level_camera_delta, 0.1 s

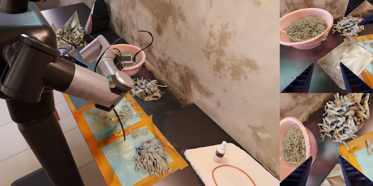R -94 711 918, 39 79 47, 9 48 -87, 62. L -290 711 951, 80 50 34, 37 4 -93, 61. Camera 839, 0 68 73, 100 0 0

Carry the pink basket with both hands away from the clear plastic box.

R508499509506498494499 L527495523503489497501
